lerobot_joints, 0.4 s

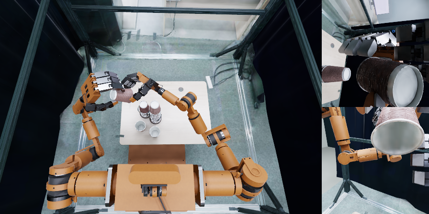R joints 146 -97 -119 -74 43 44 52, 444 148 555, -82 54 -18, -40 -33 86, 92, tips -129 -37 143, -196 -143 126, -174 -174 123, -149 -201 110. L joints -104 -89 -115 90 -133 -85 -102, 442 223 574, 10 -67 -73, 86 -31 41, 52, tips -131 57 132, -157 128 127, -119 143 128, -94 167 116. Camera 78 -10 1463, 32 -1 -95, 0 -100 2
{"right_j1.pos": 145.7, "right_j2.pos": -97.1, "right_j3.pos": -119.0, "right_j4.pos": -73.5, "right_j5.pos": 43.4, "right_j6.pos": 44.4, "right_j7.pos": 52.5, "right_grip.pos": 81, "right_thumb_x.pos": -129.2, "right_thumb_y.pos": -37.3, "right_thumb_z.pos": 143.5, "right_index_x.pos": -196.5, "right_index_y.pos": -142.6, "right_index_z.pos": 125.8, "right_middle_x.pos": -173.9, "right_middle_y.pos": -173.7, "right_middle_z.pos": 123.0, "right_ring_x.pos": -149.5, "right_ring_y.pos": -200.7, "right_ring_z.pos": 109.9, "left_j1.pos": -103.5, "left_j2.pos": -89.5, "left_j3.pos": -114.6, "left_j4.pos": 90.2, "left_j5.pos": -133.1, "left_j6.pos": -85.0, "left_j7.pos": -101.6, "left_grip.pos": 43, "left_thumb_x.pos": -130.6, "left_thumb_y.pos": 57.2, "left_thumb_z.pos": 131.5, "left_index_x.pos": -157.2, "left_index_y.pos": 127.8, "left_index_z.pos": 126.8, "left_middle_x.pos": -119.5, "left_middle_y.pos": 142.9, "left_middle_z.pos": 127.9, "left_ring_x.pos": -94.3, "left_ring_y.pos": 166.8, "left_ring_z.pos": 116.3}

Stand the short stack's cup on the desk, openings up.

{"right_j1.pos": 144.8, "right_j2.pos": -97.6, "right_j3.pos": -119.3, "right_j4.pos": -74.1, "right_j5.pos": 42.2, "right_j6.pos": 44.3, "right_j7.pos": 53.0, "right_grip.pos": 80, "right_thumb_x.pos": -129.1, "right_thumb_y.pos": -37.1, "right_thumb_z.pos": 143.6, "right_index_x.pos": -196.5, "right_index_y.pos": -142.6, "right_index_z.pos": 125.8, "right_middle_x.pos": -173.9, "right_middle_y.pos": -173.7, "right_middle_z.pos": 123.0, "right_ring_x.pos": -148.5, "right_ring_y.pos": -200.0, "right_ring_z.pos": 110.4, "left_j1.pos": -103.5, "left_j2.pos": -89.5, "left_j3.pos": -114.6, "left_j4.pos": 90.2, "left_j5.pos": -133.1, "left_j6.pos": -85.0, "left_j7.pos": -101.6, "left_grip.pos": 42, "left_thumb_x.pos": -130.9, "left_thumb_y.pos": 57.1, "left_thumb_z.pos": 131.6, "left_index_x.pos": -157.5, "left_index_y.pos": 128.1, "left_index_z.pos": 126.7, "left_middle_x.pos": -118.9, "left_middle_y.pos": 142.3, "left_middle_z.pos": 128.0, "left_ring_x.pos": -94.3, "left_ring_y.pos": 166.9, "left_ring_z.pos": 116.3}
